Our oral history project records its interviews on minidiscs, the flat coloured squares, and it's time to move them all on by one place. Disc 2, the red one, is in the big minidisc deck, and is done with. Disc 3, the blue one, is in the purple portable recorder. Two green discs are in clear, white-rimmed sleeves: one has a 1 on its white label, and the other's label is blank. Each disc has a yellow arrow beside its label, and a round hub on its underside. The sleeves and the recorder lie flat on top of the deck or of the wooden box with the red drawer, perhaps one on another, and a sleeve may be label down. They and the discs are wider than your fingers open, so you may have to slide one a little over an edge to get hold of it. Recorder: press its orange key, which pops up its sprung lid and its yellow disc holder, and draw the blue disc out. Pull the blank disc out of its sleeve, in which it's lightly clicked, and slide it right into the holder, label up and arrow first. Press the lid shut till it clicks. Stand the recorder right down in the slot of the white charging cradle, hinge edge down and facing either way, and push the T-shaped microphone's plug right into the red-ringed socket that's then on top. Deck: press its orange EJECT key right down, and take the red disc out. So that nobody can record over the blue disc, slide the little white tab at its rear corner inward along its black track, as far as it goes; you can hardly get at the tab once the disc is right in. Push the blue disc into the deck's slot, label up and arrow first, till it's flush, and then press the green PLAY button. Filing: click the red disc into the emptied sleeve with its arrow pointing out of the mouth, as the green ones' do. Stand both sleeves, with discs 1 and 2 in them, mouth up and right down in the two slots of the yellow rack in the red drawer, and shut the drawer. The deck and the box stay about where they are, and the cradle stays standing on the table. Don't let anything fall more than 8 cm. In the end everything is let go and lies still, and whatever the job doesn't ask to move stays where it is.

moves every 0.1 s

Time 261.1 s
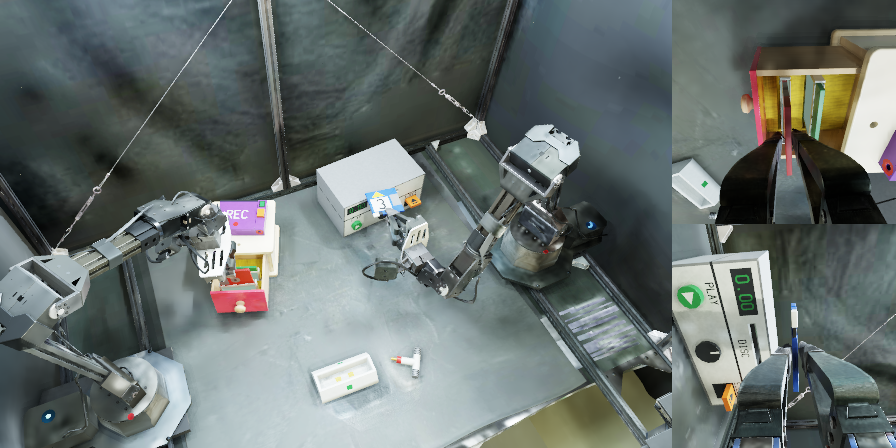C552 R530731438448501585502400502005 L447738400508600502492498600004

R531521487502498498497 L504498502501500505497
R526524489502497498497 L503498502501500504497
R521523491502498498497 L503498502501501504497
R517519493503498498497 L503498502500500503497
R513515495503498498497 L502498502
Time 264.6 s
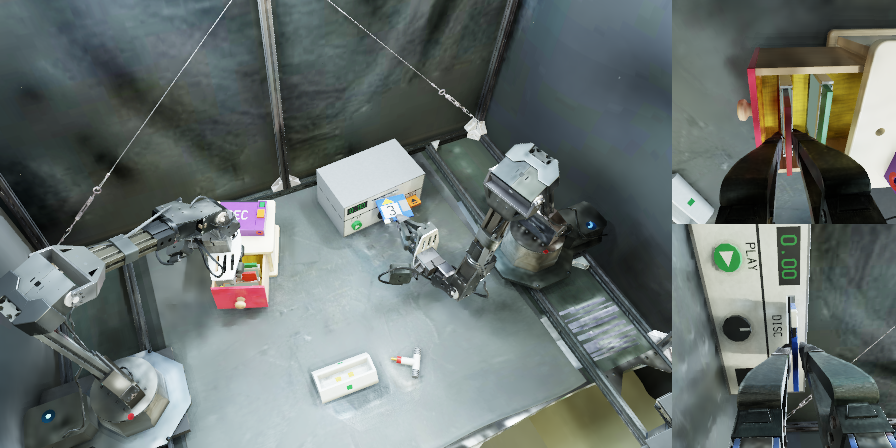C552 R537744444444499583499400498005 L449743402502600504492496600004

L498514495
L498513495
L497511495
L498510495
L498510495
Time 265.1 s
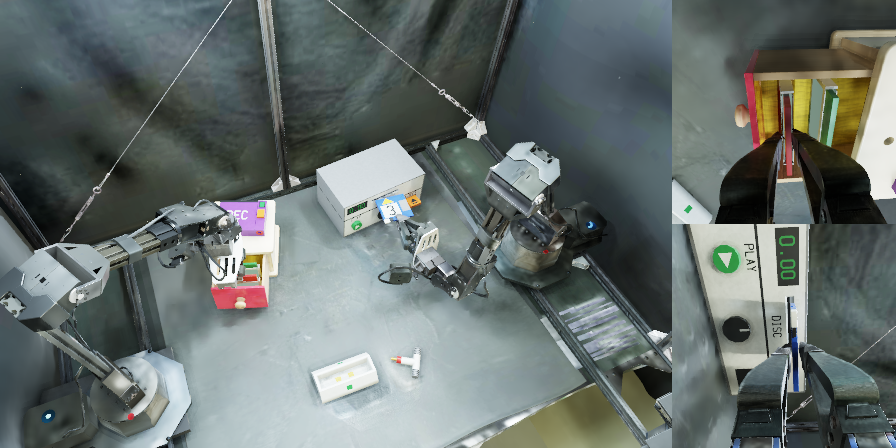C552 R537743444444499583500400499005 L449747402501600504492497600004

L498509495
L498507495
L497506494
L497505495
L498505495
L497505495
L497505495
L497505495
L497505495
L498505495
L498505495
L497505495
L497505495
L497504495
L497505494
L498505495
R499500501 L498505495
R499500503 L498505495
R498500504 L497505495
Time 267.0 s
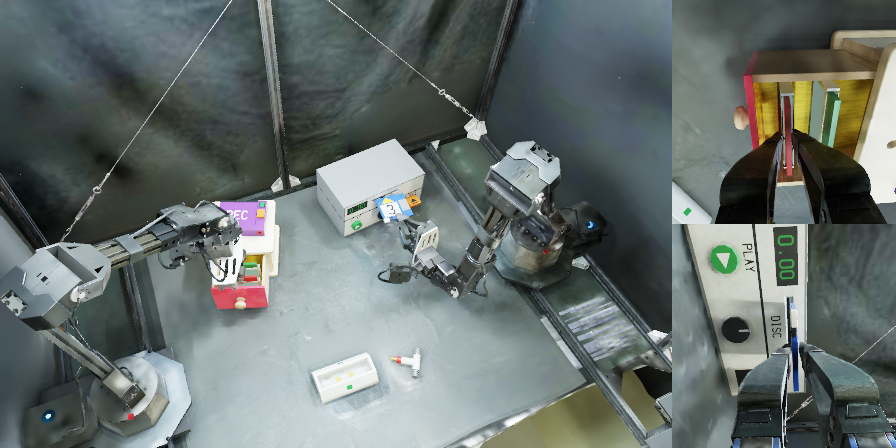C552 R537743444444499583500400499005 L449747402501600504492497600004

R498500505 L497505495
R498500504 L497505495
R498500504 L497505495
R498500506 L497505495
R497500507 L498504495
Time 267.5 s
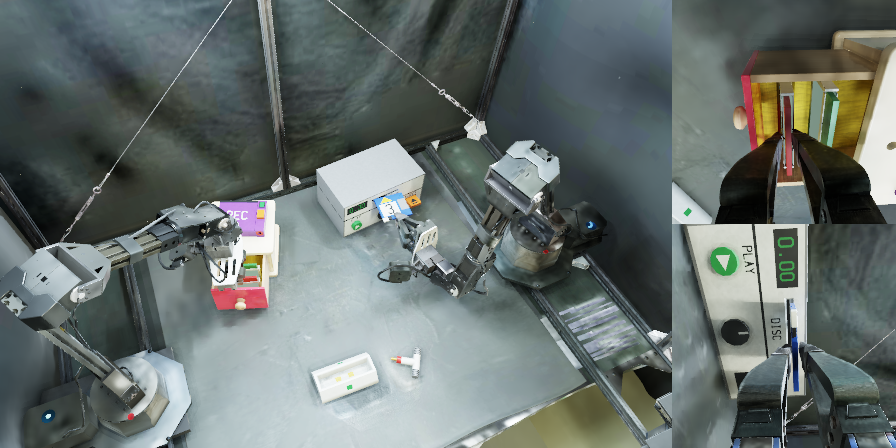C552 R536743445443499582500400499005 L449748402501600503492497600004

R497500508 L499503497
R497500509 L499502498
R497500510 L498501499
R498500510 L498501499
R499499506 L498501499
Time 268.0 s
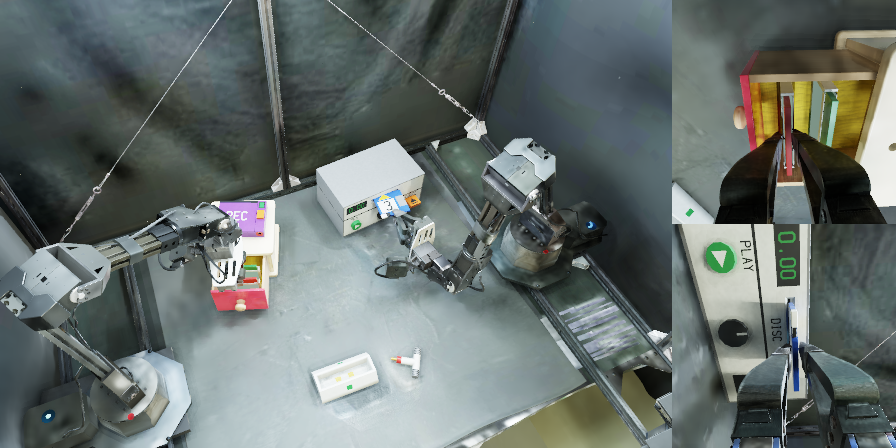C552 R535743448444500583500400500005 L449748401501600503493497600004

L498502499
L498502499
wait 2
L499501500
hold
L498502499
L498502499
hold
L499501500
hold
L498502499
L498502499
hold
R498500500 L499500500
R497500499500501500497 L500498500
R495499499 L500497500
R494499499 L500496500
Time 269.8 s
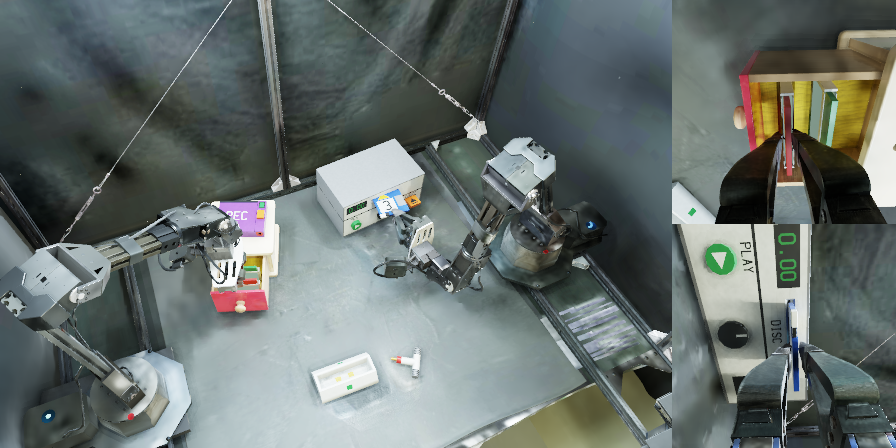C552 R535743448444500583500400500005 L449748400501600502493498600004

R496500501500497500497 L500496502
R497499502500495500497 L500497503
R499499503500493500497 L500496504501500500514
R500499504500493500497 L500497504501500500514
R500499505500493500497 L500493504501500500511
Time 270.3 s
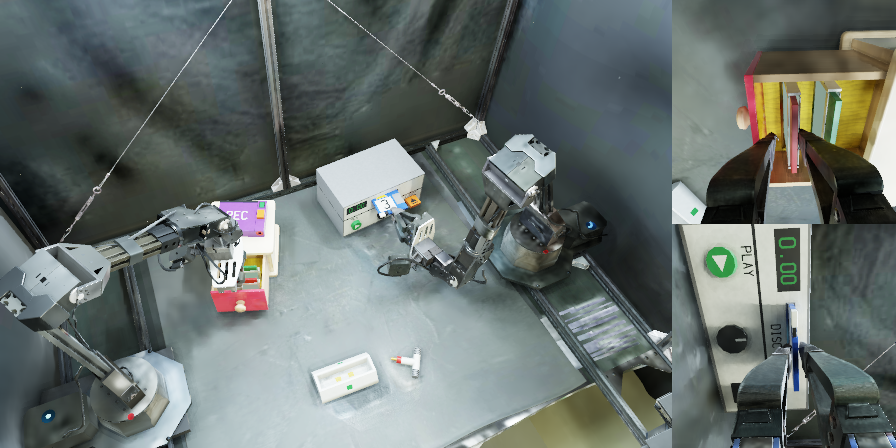C552 R534743449438500579499400500005 L449748400501600501493499600015

R500500504500493500497 L500491504
R500499503500495501497 L500489504
R500500503501495500497 L501487505
R501500503500495500497 L502484506503500498500
R501500503500495500497 L503483507503500498500
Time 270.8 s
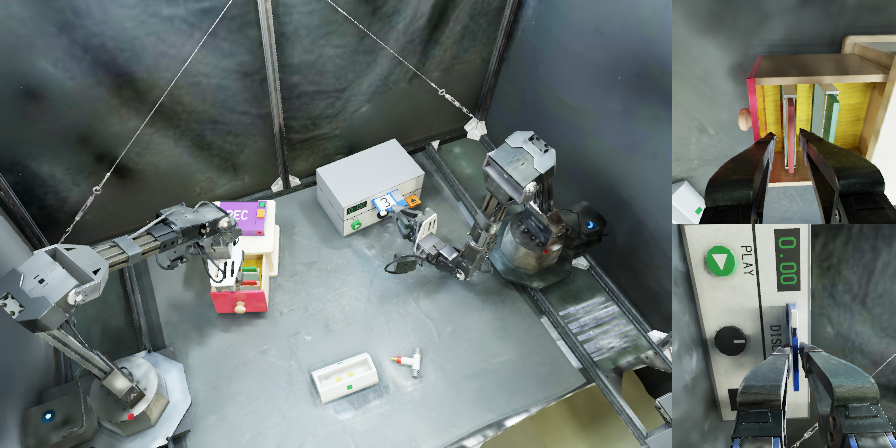C552 R534743450432500574500400499005 L448746399499600500493500600016

R500499501500497501497 L503486508503500498500
L503489507503500498500
L503490508503500498500
L503490507503500498500
L503491507503500498500
L503491507503500498500
L503491507503500498500
L503491507503500498500
L503491507503500498500
L503491507503500498500
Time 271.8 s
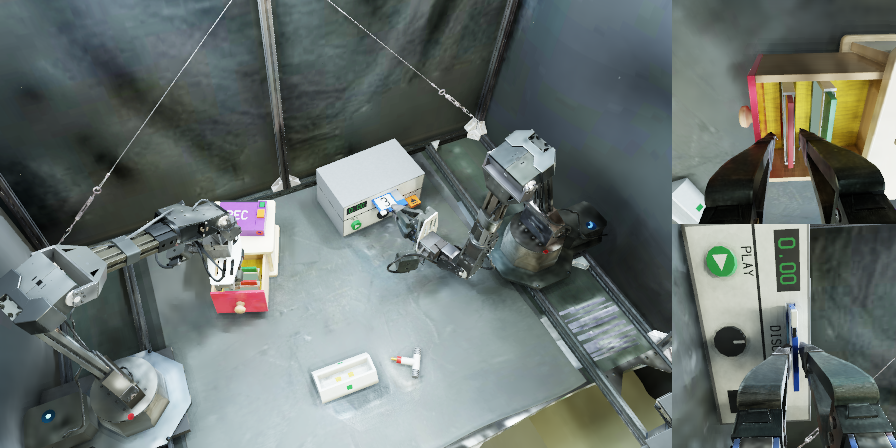C552 R534743451430500572500400500005 L448745399500600500493500600016

L504491507503500498500
L503491507503499498500
L503491507503499498500
L503491507503500498500
L504491507503500498500
L503491507503500498500
L503492507503500498500
R499500504 L503491508503500498500
R497500507 L503492508503500498500
R495500510 L503492507503500498500
R494500511 L503491507503500498500
R494500511 L503491507503500498500
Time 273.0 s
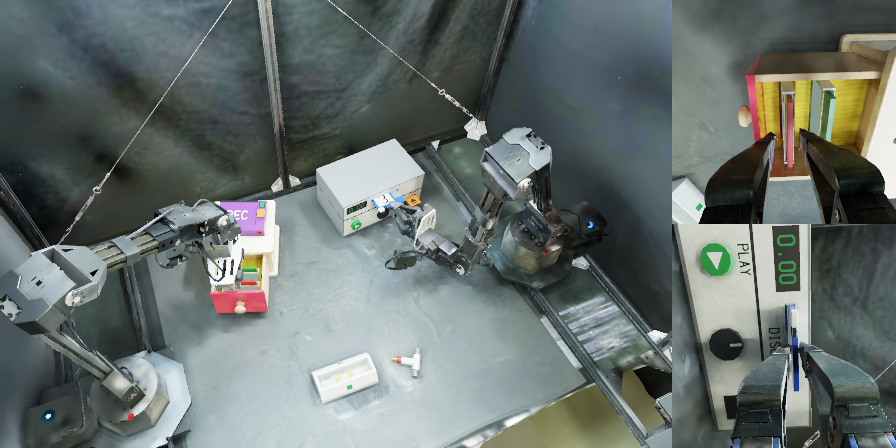C552 R533743453430499572500400499005 L448745399500600501493499600016

R495500510 L503492507
R496500508 L503492507
R496500508 L503492507
R495500508 L502492507
R495499508 L503492507
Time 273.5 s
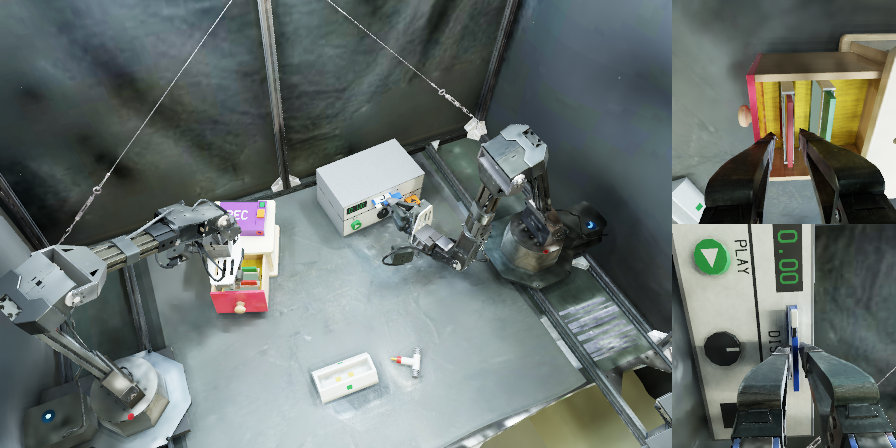C552 R532743456430499571500400499005 L448745399500600501493499600016

R496499508 L503492506
R497499506 L503491507503500498500
R498499504 L503492507
R498499503 L502492507
R498500503 L502492507
R498500502 L503492507
R499500502 L503492507
R499500503 L503492507
R499500502 L503492507
R499500503 L503491507
R499500502 L503491507
R499500502 L503492507
R499500502 L503492507
R498500502 L503492507
R499500502 L503492507
R499500502 L503492506
R498500503 L503492506
R498500504 L503492507
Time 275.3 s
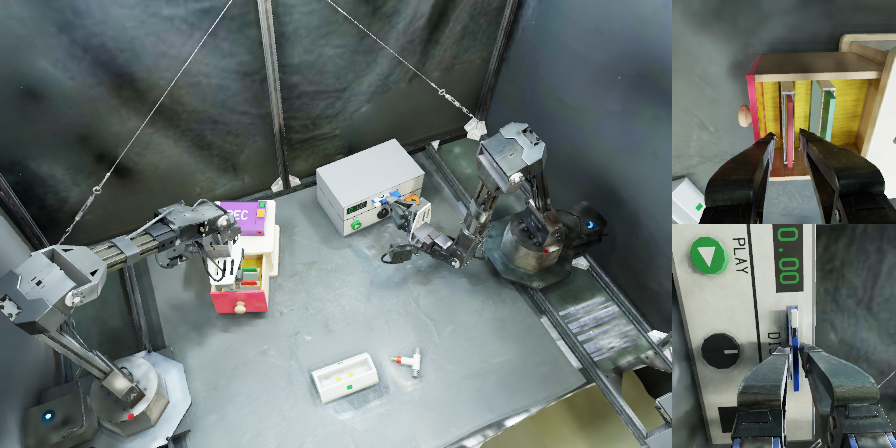C552 R531743457430499571500400499005 L448745399500600501493499600016

R497500505 L503492507
R497499506 L503492507
R497499504 L503492507
R498500503 L503492507
R498499502 L503493505
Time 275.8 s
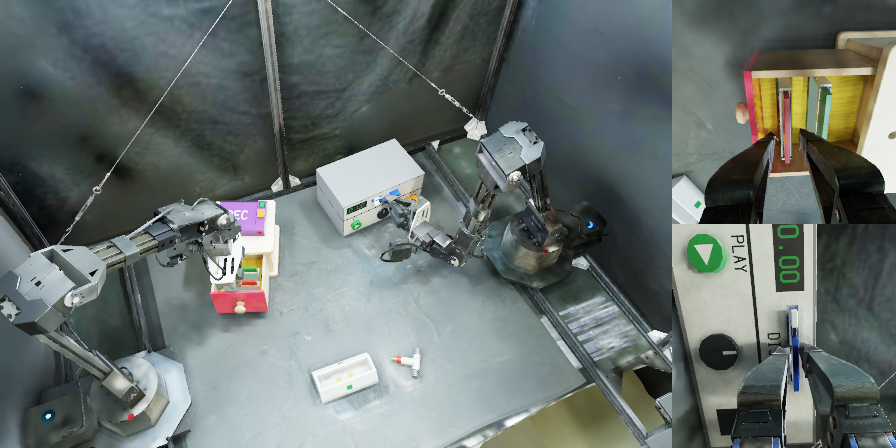C552 R531743458430499571500400499005 L449744400501600502493498600016

R498499502 L501495504
R498500502 L501497503
R498500502 L500498502
R498500502 L500498502
R498499502
R498500502 L500499502
R499500502 L500499502
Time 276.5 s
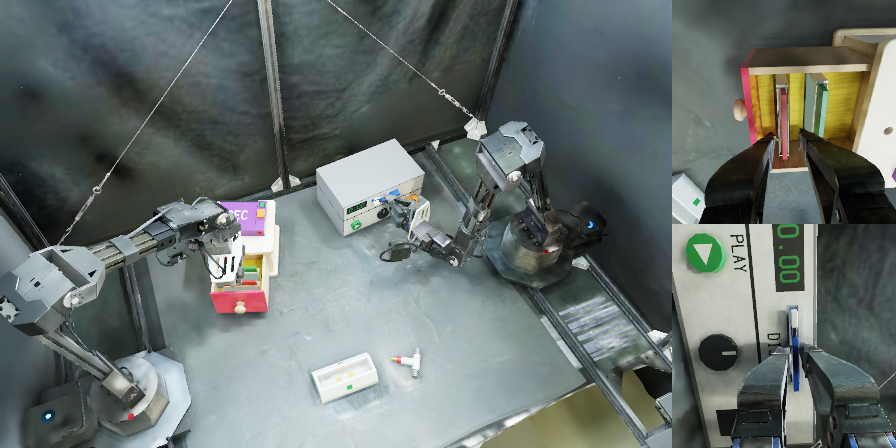C552 R531743459430499571500400499005 L449743400501600502493498600016

R499499501
R498499501
R499499501 L499499502
R499499501 L499499501
R499499501
R498499501500500500518 L499490501
R498499501500500500518 L500480501
R499501500500500500513 L500476499502507503483
R499502498 L499477496504513505483
R508503490 L501482494505518507494
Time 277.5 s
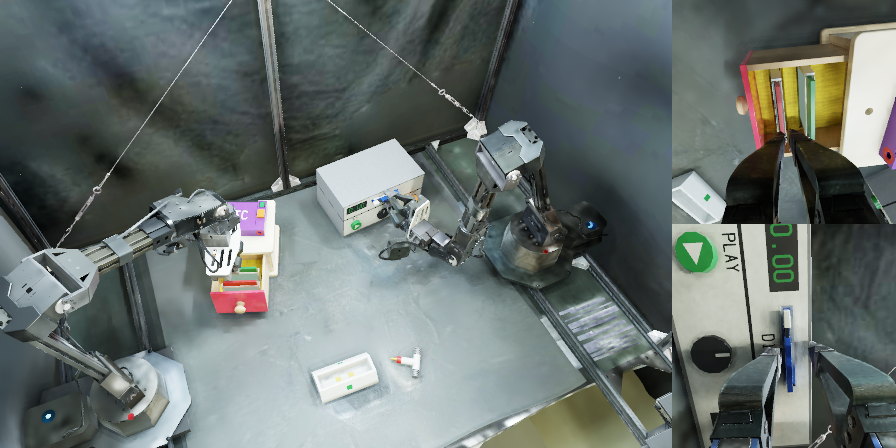C552 R530742459431497572501400498021 L449736401499600505499495600000

R516504481498500500500 L502486492506520507500
R515498477494501506537 L501490493506521507500
R511493480490502512537 L501492493506521507500
R505490488488504516525 L500495493506520508500
R500490491487505518507 L500497492506521508500
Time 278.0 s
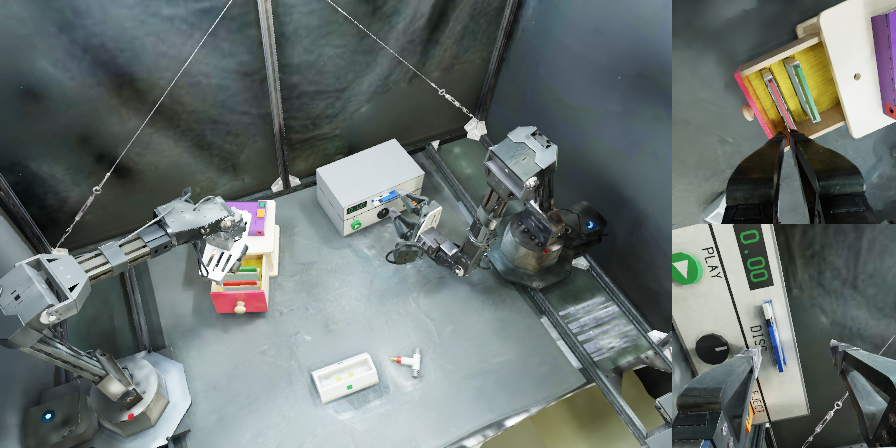C552 R535739453435494576518402507057 L450731398492598517534487593000

R497491492487505518500 L499500491506521509500
R496493491487505518500 L498503491506521509500
R496495490487505519500 L498505491505521509500
R495496490487504520500 L498505491505521509500
R495498490487504519500 L498507492506521509500
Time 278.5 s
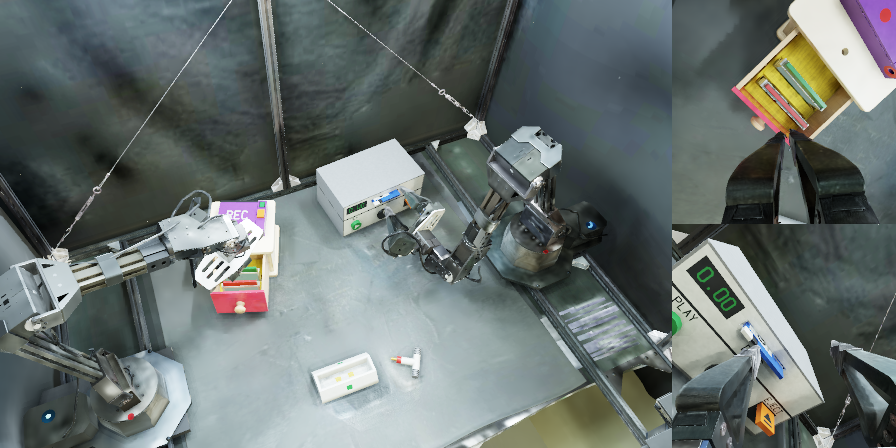C552 R534735451446490584547414520058 L450731395487595528562485577000

R495500491487504518500 L498508492506521509500
R495502490487504518500 L498509492506521509500
R495504490487504519500 L498510492506521509500
R495506489488504518500 L498512492506522509500
R495507490488504518500 L498512492506522509500
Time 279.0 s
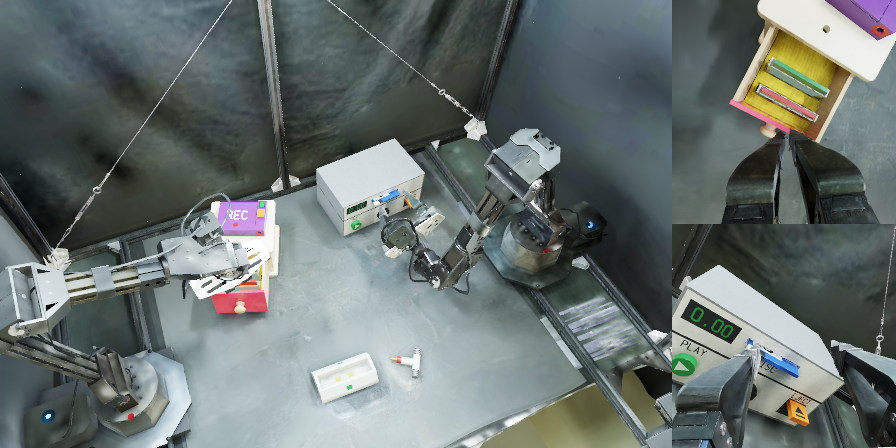C552 R533734449458491590573437528058 L450734392488590541584488552000

R494509490488504518500 L498514492506521509500
R494510490488504518500 L498515492506521509500
R494511490488503518500 L499518492506521509500
R494512489487503518500 L499519493506522509500
R494514489487503518500 L498521493506522509500
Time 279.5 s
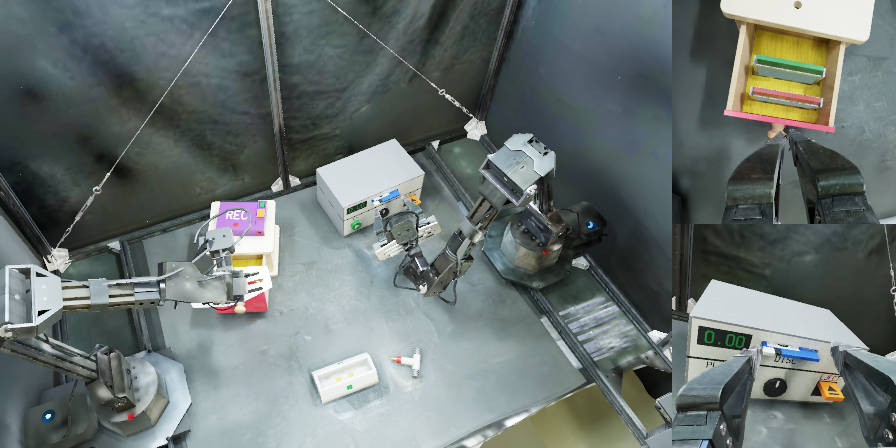C552 R532736446468495595590467529058 L451739389493585552597494523000

R494516489487504518500 L498523492506522509500
R494520490487504518500 L498517494504514507500
R493521490488503517500 L497510497502507505500
R494517492492501511500 L496506499501503503500
R496512498495499505500 L495506499500502503500
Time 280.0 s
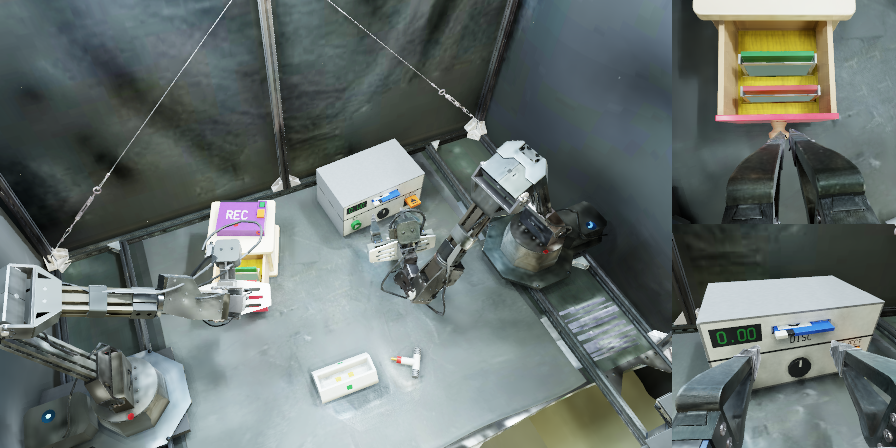C552 R530741444476502597597495524058 L451743388497583556600498508000

R497509502496499503500 L496506499
R497508504496499502500 L496505499
R498508506497499501500 L496505499
R498508507497498501500 L496505499
R498507507497498502500 L496505499
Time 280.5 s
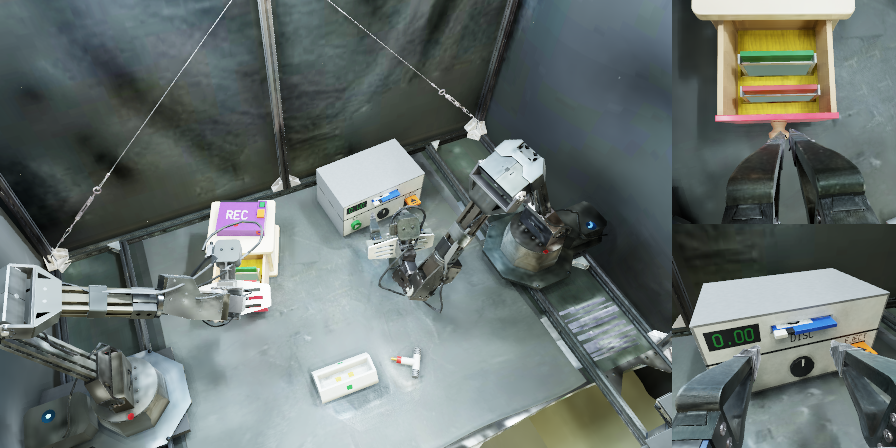C552 R530742446477504597597499523058 L451743388497583556600498508000

R499506505498498501500 L496505499
R499505502 L496505499
R498504499 L496505499
R498504498498498499500 L495505499
R498504498 L497504499
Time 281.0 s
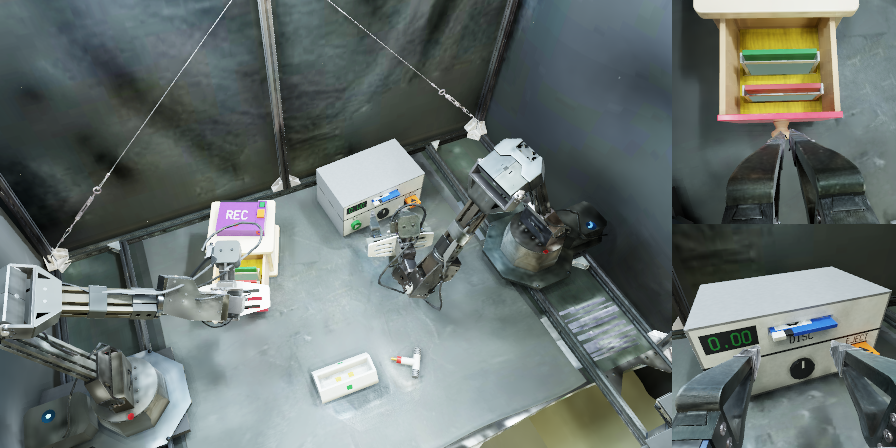C552 R530743448477504597597501523058 L451744388496583556600499507000

R498504498498498499500 L499503499
R498504498 L499502500
R498504498 L499502500
R498504498 L499502499
R498504498 L499503499
R498504498 L499502499
R499502499 L499502499
L499502499
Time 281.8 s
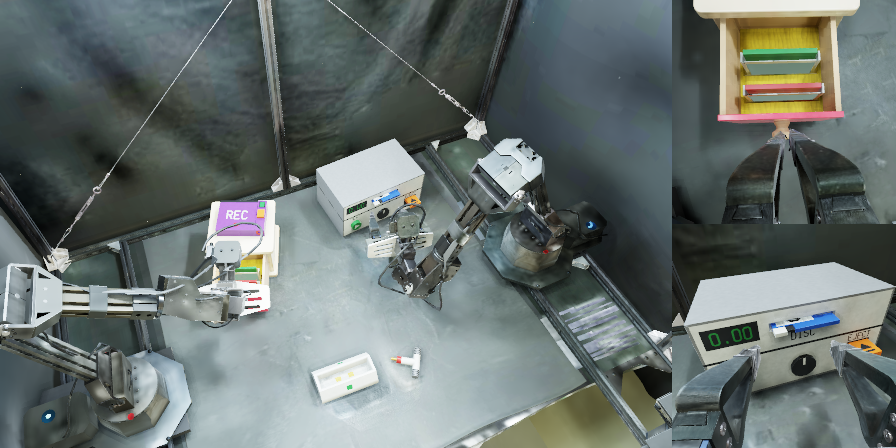C552 R530744448476506597597501524058 L451744388496583556600500507000

L499502499
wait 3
R498500505 L499509500
R496501510 L498518499498501500500
R497501513 L498519502
R500501515 L497517506498501499500
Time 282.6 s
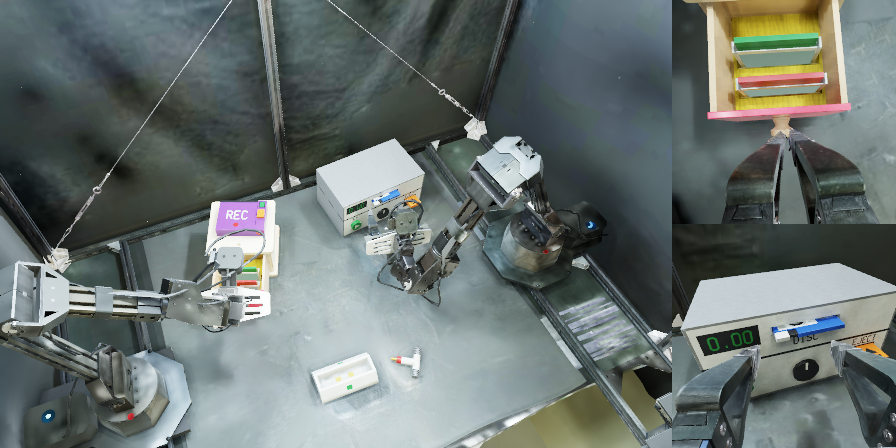C552 R529744451475506597597500525058 L451749387498583555600500504000

R502501512 L496510511
R504500509 L496505514
R503500504 L497502517501498500500
R501500502 L497501520503498500500
L498499523505499500500
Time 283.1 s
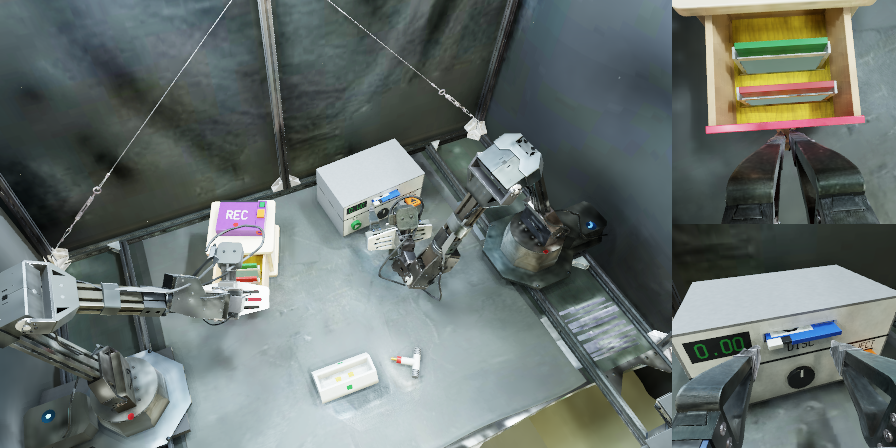C552 R530744453475506597597500525058 L449752393498583556600501503000

L498498526506499500500
L499498528507498500500
L499498528508498499500
L500496529508498498500
L500496529508498499500
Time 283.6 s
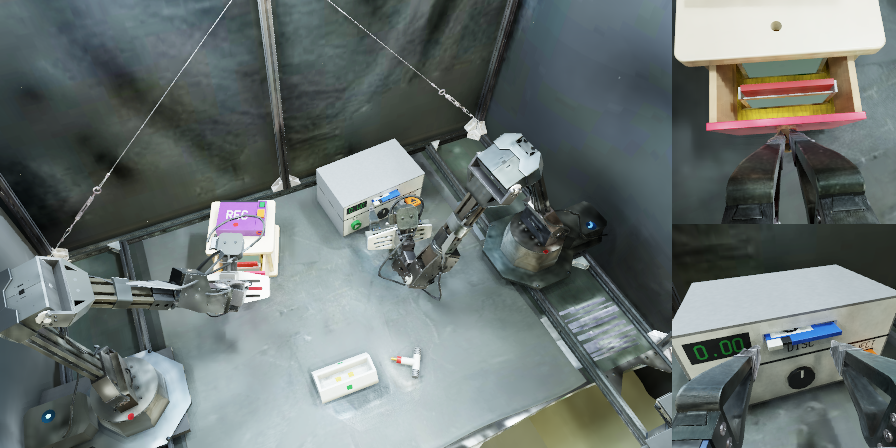C552 R530744453476506597597500524058 L449752403497577564600501503000

L500496528507498499500
L500496526506498499500
L500497520505499499500
L501497517504499499500
L500497515503498499500
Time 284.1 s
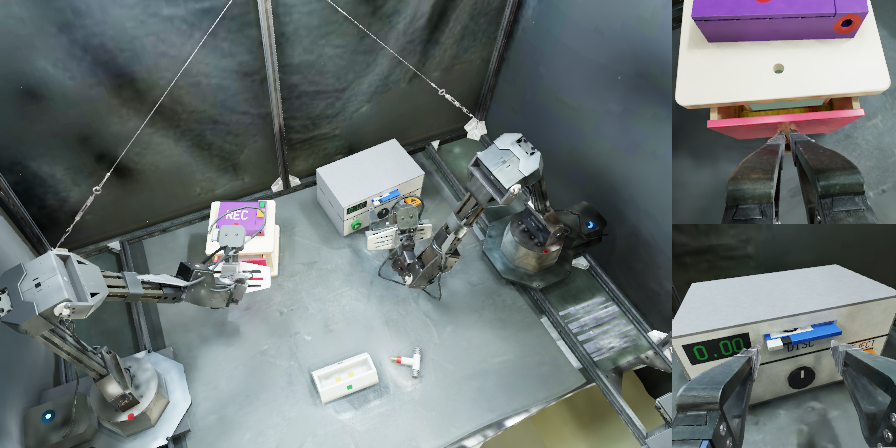C552 R530744453476506597597501524058 L448752410497572569600502503000

L501497513502498498500
L501497512501498498500
L500497512
L500497512
L501497512
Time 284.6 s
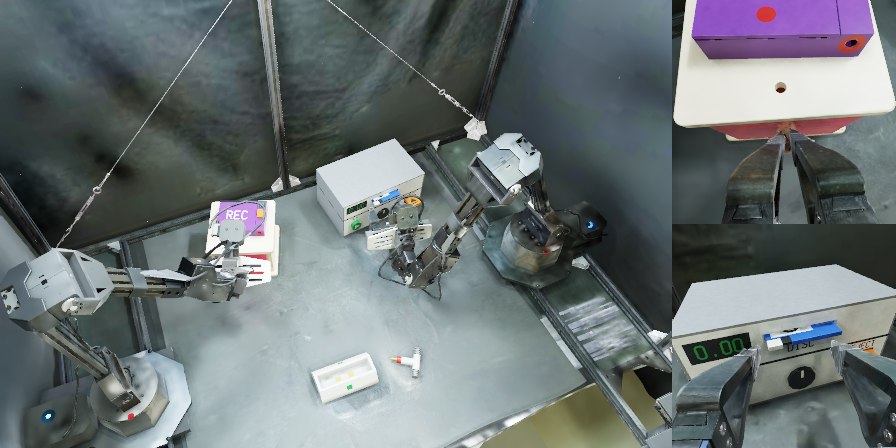C552 R530744453476506597597501524058 L448752414496571570600501504000

L500497510
L501496507
L501497504
L501497504
L502497504
L501497504
L501497504
L501497504
L501497504
L501497504
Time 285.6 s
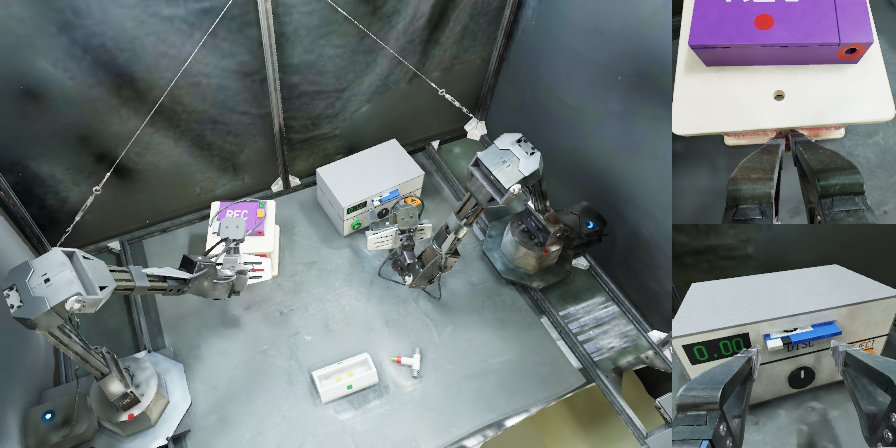C552 R530744453476506597597501524058 L448752415497571570600501504000

L500497503
L499498503
L500497503
L499497503
L499498502
L499498502
L500498502
L499498502
L499498502
L500498502
R502500501 L499498505
R504500502 L499497507
R505501503 L499498506
R506501503 L500497504
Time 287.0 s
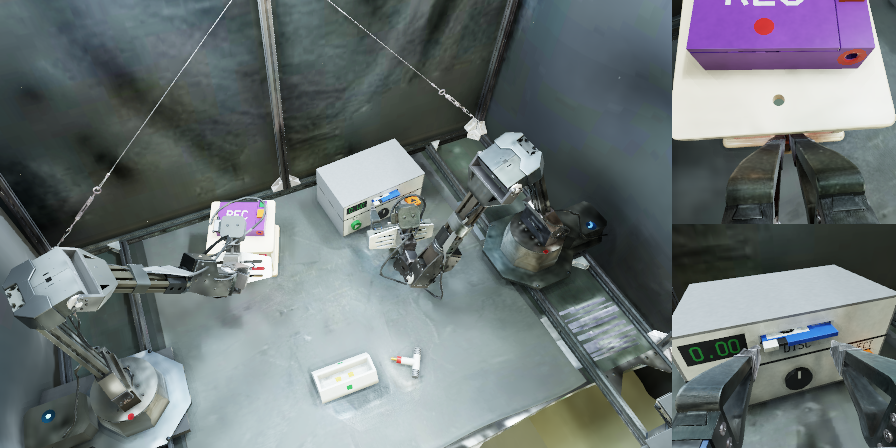C552 R531744454476506597597501524058 L449752416497572570600500504000

R507501504 L499497504
R507501504 L499497504
R507501504 L499497504
R506501504 L499497504
R504500503 L499497504
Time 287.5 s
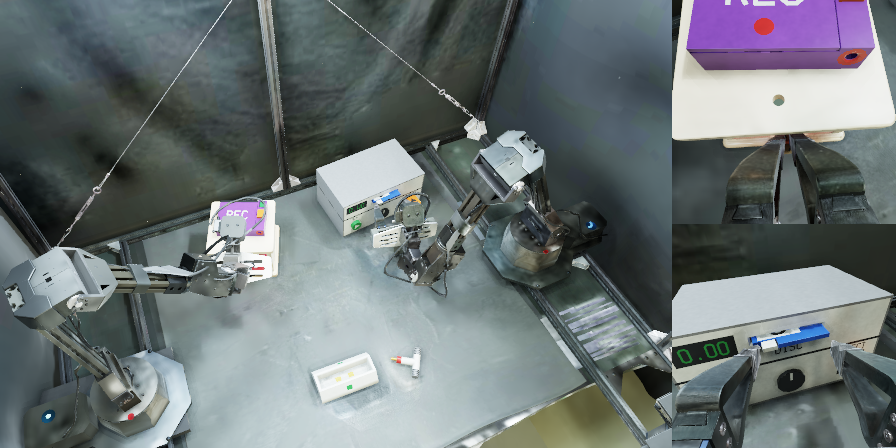C552 R533744455475506597597501525058 L449752416497572570600500504000

R503500502 L499497504
R502501501 L499497504
L499498503
L499497503
L499498502
L499499501
L499498502
L499499501
L499499501
L498498502
L498498502
L499499501
L499499501
L499498501
R502500497 L499491494
R503500493 L499483486
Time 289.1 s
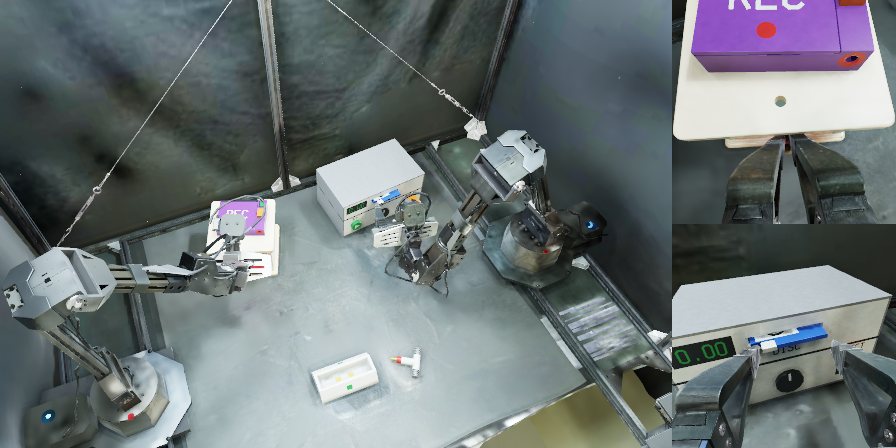C552 R533744455475506597597501525059 L448750416496571570600501505000

R504500490 L500473488499500499540
R504500489 L503469492496502499540
R503500492501501500460 L503468506493501499532
R501500495501500500460 L504466519492500498512
R498500496500499500460 L501467526491499497500
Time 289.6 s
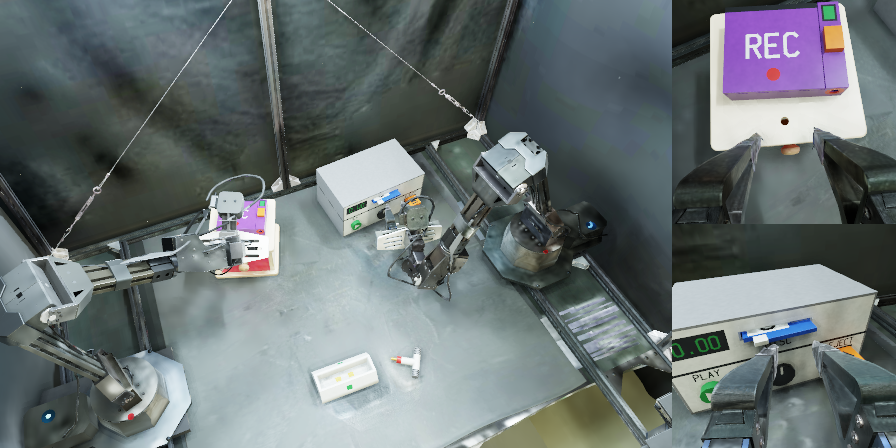C552 R536745453477506597597500523020 L448737419496577564600503503041

R497500495500499500473 L501479517494499497500
R497500495500499500488 L502482519493499497500
R497500495 L504483522490501498500
R496499495 L502479529489500498500
R496500495 L502485521492499498500
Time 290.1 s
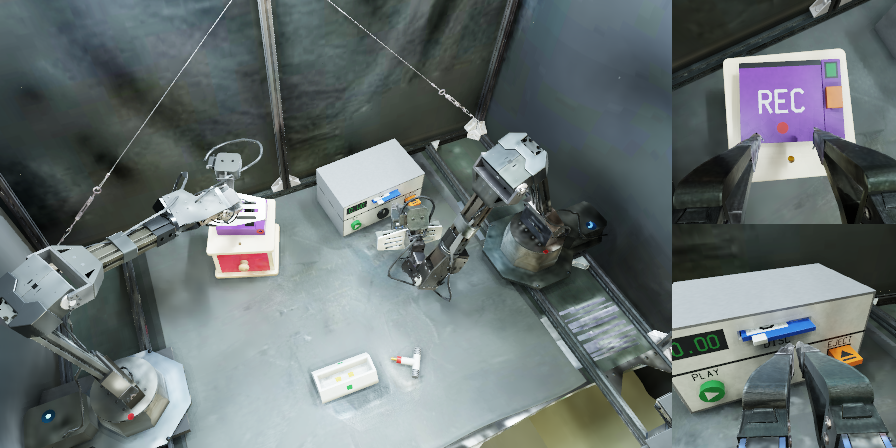C552 R536745453478506597597500522000 L446729429496584554600503502041

R497500498502498501500 L504486522492500498500
R499499501503499501500 L506487526490502499500
R501499502504499501500 L504484533488501498500
R501500502503499501500 L503488524492500498500
R501500503503499500500 L504493524491500498500
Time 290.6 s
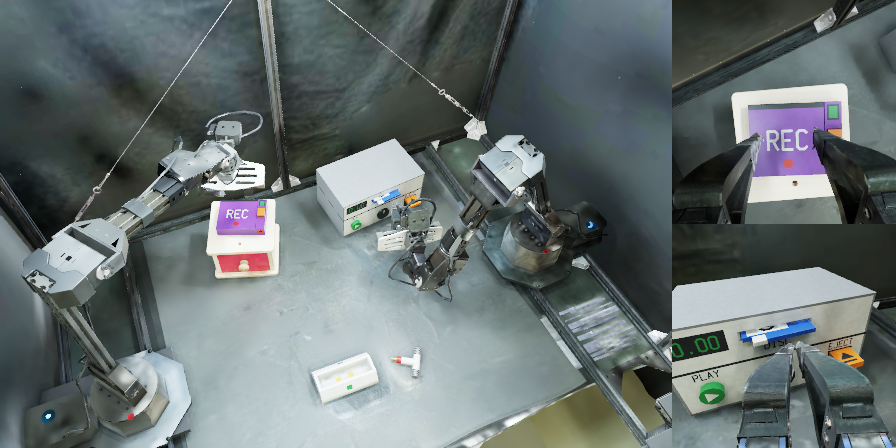C552 R536745453477503597597501523000 L445723442496591541600503502041

R501500505503499500500 L506494529490501498500
R502500506504500500500 L505494535488501498500
R501500505503500501500 L503494526492501498500
R500500505 L505504517494501498500
R498500505 L507511512496501498500
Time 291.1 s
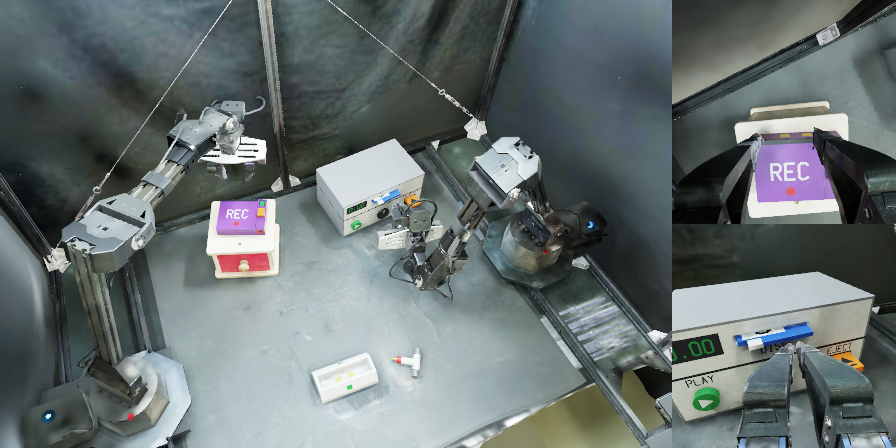C552 R536745455476500597597501524000 L445724455497596527600503501041

R498500505 L507514510496501498500
R498500505 L506511508497501498500
R498500503 L506505505
R497500505 L507499501
R496500506 L507496499
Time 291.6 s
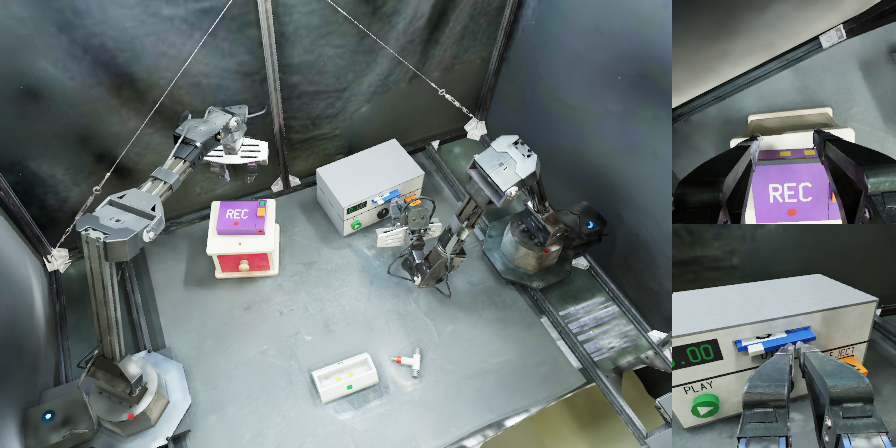C552 R536744457477499597597501523000 L444729458497597523600503501041

R496501508 L508495498
R495500509 L507494498
R496500508 L507495498
R496501506 L507495498
R496500505 L507495498
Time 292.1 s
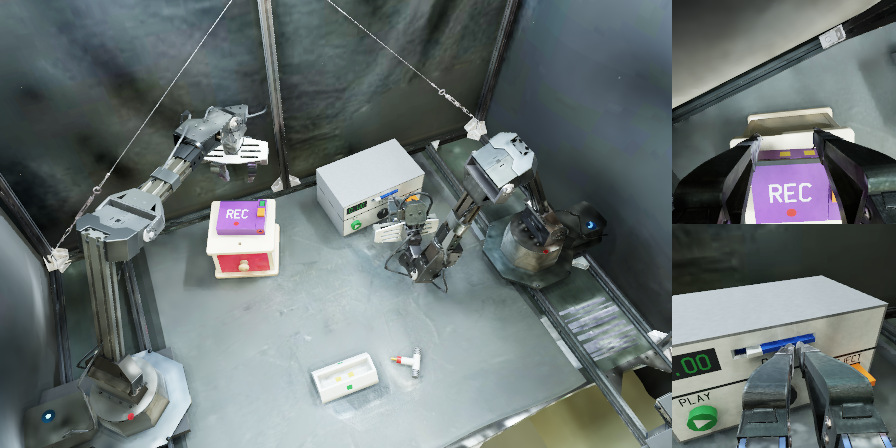C552 R534744460477499597597501523000 L444729458497597523600503501041

R497501505 L507495498
R497501504 L507494498
R498500502 L507494498
R498501501 L506495498
R498501501 L504495498
R498500502 L504495499
R498501502 L504495498
R498501502 L504495498
R498501501 L504496498
R499500502 L504495498
R498500502 L504495498
R498501502 L504495498
R498500501 L504496498
R498500502 L504495498
R498501502 L504495498
R498500501 L504495498
R502501493 L508508497501499500500
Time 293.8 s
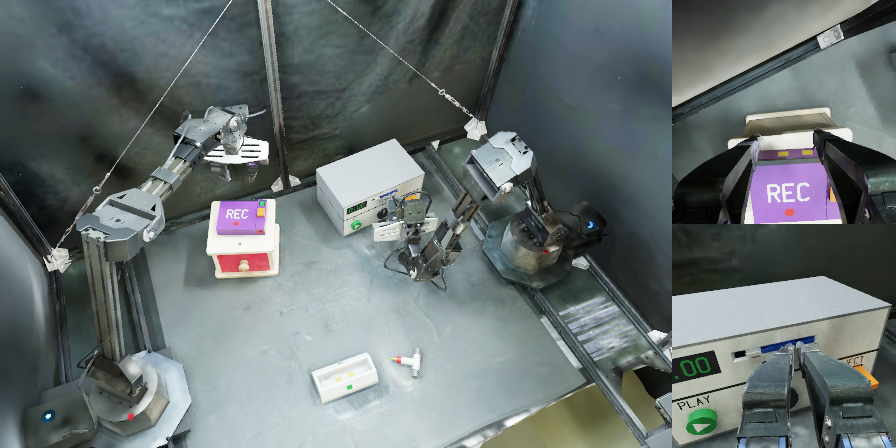C552 R534744461476499597597501524000 L445729458498597523600502501041

R506502484 L511519497501498500500
R497509476495495497500 L510523496
R486516471490491495500 L507523494
R476521472486489494500 L504521494
R470522473484489495500 L502520495
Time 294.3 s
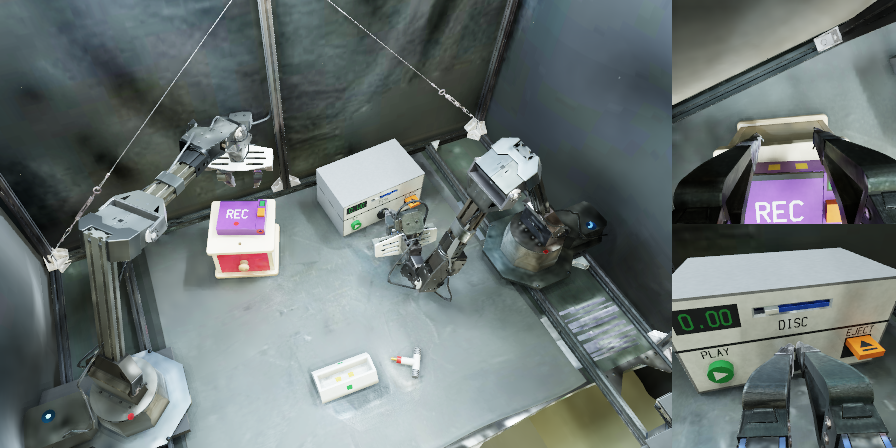C552 R531751452469512594595497531000 L447735458498597525600501503041

R474515479487491497500 L502516495
R476512481489491498500 L502513493
R476511482489491498500 L502512491
R477510482490491498500 L502511490
R479507484491493499500 L503508490
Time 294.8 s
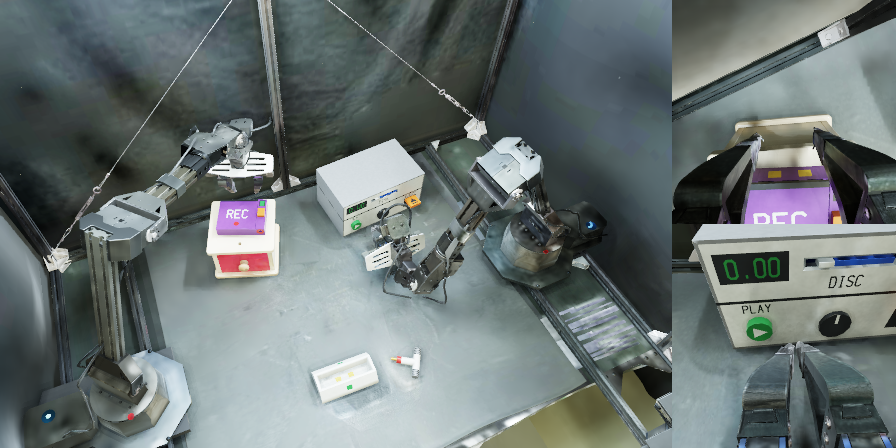C552 R523759445460529587591497542000 L447739457498597524600501503041

R485502488494495500500 L503504492
R486499495496496501500 L504503491
R486497499497497501500 L504501491
R485497501497497501500 L503500491
R486496503497498501500 L503498491
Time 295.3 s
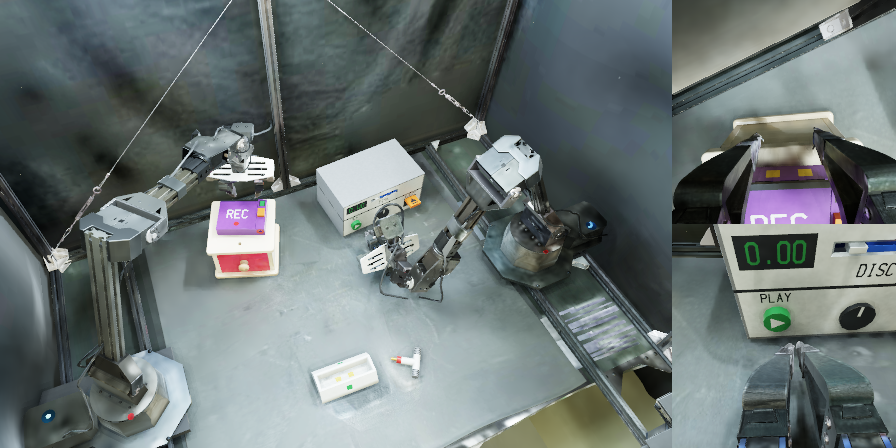C552 R520761444457534584589497546000 L447741456498597524600502503041

R486496502497498502500 L503498491
R486496502497498502500 L503498491
R486496502497498501500 L504498491
R488495500 L503497492
R491494499 L503498493
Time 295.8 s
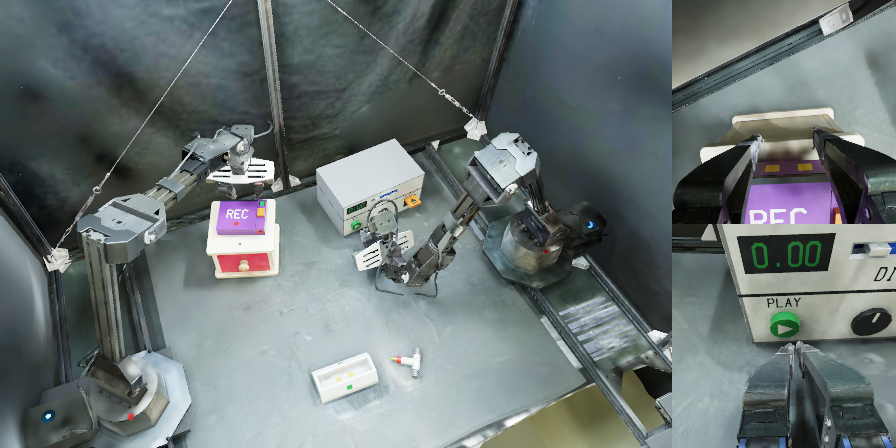C552 R517762446457537582588498547000 L447741455498597524600502503041

R493493498 L503498494
R493493497 L503498494
R493493498 L503498494
R493493498 L503498494
R493493498 L503497495
R493493497 L503497495
R495494499 L502499496
R497497499 L501499496
